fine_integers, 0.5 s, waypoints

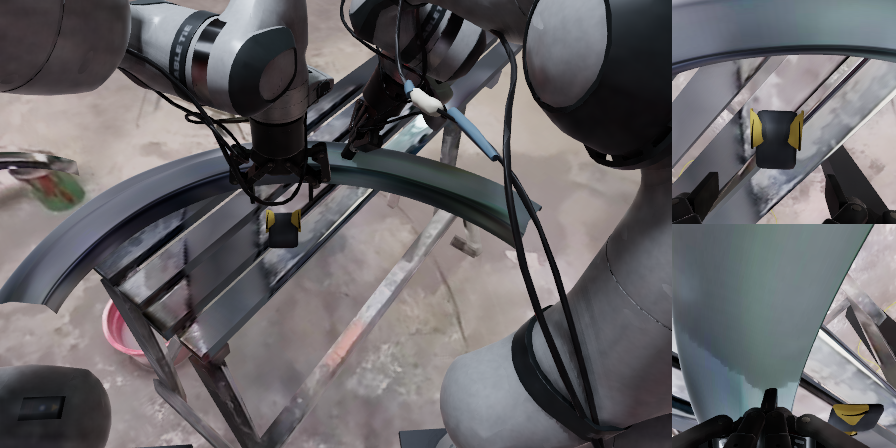R 513 -116 1006, -7 43 -90, -100 -5 6, 0. L 385 5 1024, -7 0 -100, 1 -100 0, 89. Camera -132 -25 1602, 62 -7 -78, -7 -100 4
51291,-11589,100600,-20354,19698,5210,0,38491,467,102350,-31387,-89,1075,8920

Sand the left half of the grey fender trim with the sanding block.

51479,-11396,99886,-20157,20029,5206,15,38936,652,95098,-31426,104,980,8908
